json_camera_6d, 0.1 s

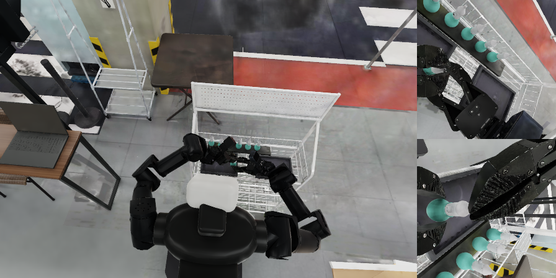R 153 149 1340, -72 -6 69, 49 -75 44, 37. L 153 107 1264, 59 11 80, 47 76 -45, 6. Camera 1335, 2 -50 -87
{"right": {"position": [0.153, 0.149, 1.340], "rotation": [-0.499, -0.654, -0.569, 0.486, -0.755, 0.441], "gripper": 0.037}, "left": {"position": [0.153, 0.107, 1.264], "rotation": [0.653, -0.643, -0.399, 0.468, 0.758, -0.455], "gripper": 0.006}}

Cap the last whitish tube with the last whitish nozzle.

{"right": {"position": [0.152, 0.150, 1.340], "rotation": [-0.498, -0.654, -0.569, 0.484, -0.755, 0.443], "gripper": 0.000}, "left": {"position": [0.151, 0.109, 1.266], "rotation": [0.657, -0.643, -0.394, 0.469, 0.758, -0.454], "gripper": 0.000}}
